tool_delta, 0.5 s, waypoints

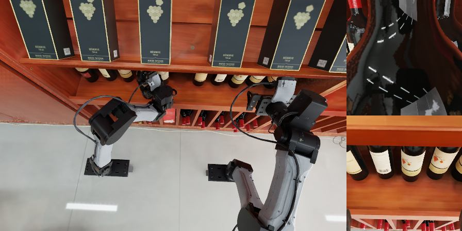R 337 533 272, 1 55 84, 100 1 -2, 98. L -133 677 434, -64 0 77, 77 1 64, 70. Camera 837, 1 94 33, 100 -1 0

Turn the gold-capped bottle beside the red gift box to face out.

R500500500 L515539466469501499479
